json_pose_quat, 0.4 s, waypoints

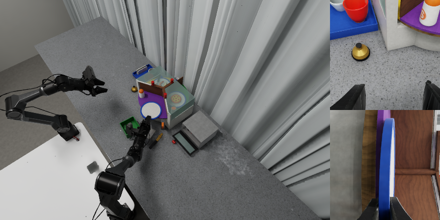R 395 -29 104, 81 57 -9, 9 4 100, 6. L 294 243 208, 78 -20 -59, -25 -97 -1, 49. Camera 111 -516 1065, 34 41 -84, 77 -64 0
{"right": {"position": [0.395, -0.029, 0.104], "rotation": [0.304, 0.347, 0.653, 0.601], "gripper": 0.006}, "left": {"position": [0.294, 0.243, 0.208], "rotation": [0.055, 0.885, -0.115, 0.447], "gripper": 0.049}}

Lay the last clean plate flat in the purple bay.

{"right": {"position": [0.395, -0.027, 0.104], "rotation": [0.305, 0.343, 0.652, 0.604], "gripper": 0.030}, "left": {"rotation": [0.056, 0.885, -0.115, 0.447], "gripper": 0.050}}
